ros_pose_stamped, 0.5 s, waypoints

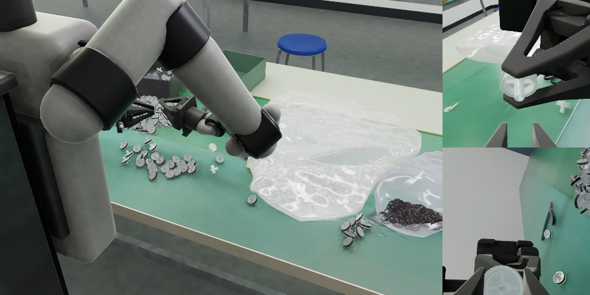R 454 68 131, 19 98 8, 28 2 -96, 21. L 437 105 115, 55 -83 -3, -81 -53 -25, 14. Camera -441 -506 692, 76 34 -55, 41 -91 0
right_pose: {position: {x: 0.4540, y: 0.0685, z: 0.1312}, orientation: {x: -0.679, y: -0.029, z: -0.168, w: 0.714}}
right_gripper: {position: 0.0212}
left_pose: {position: {x: 0.4373, y: 0.1047, z: 0.1151}, orientation: {x: 0.586, y: -0.416, z: 0.650, w: 0.248}}
left_gripper: {position: 0.0141}

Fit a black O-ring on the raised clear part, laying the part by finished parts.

right_pose: {position: {x: 0.4573, y: 0.0655, z: 0.1339}, orientation: {x: -0.678, y: -0.024, z: -0.174, w: 0.714}}
right_gripper: {position: 0.0151}
left_pose: {position: {x: 0.4394, y: 0.1045, z: 0.1196}, orientation: {x: 0.582, y: -0.414, z: 0.653, w: 0.251}}
left_gripper: {position: 0.0148}
